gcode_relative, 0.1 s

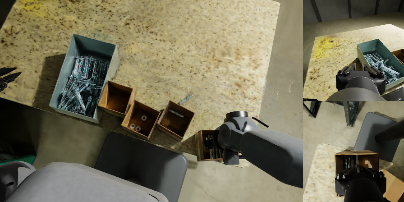R 294 -260 41, -2 0 -100, -37 93 1, 9. L 289 465 231, 76 -27 -60, -35 -94 -1, 26. Camera 138 -72 1000, 25 9 -96, 33 -95 0

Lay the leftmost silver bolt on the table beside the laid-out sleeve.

T1 G91 G1 X0.8 Y-0.6 Z13.3 A0.0 B-0.3 C-3.7 S0.0
T2 G91 G1 X0.0 Y0.0 Z0.0 A0.0 B0.0 C0.0 S25.4
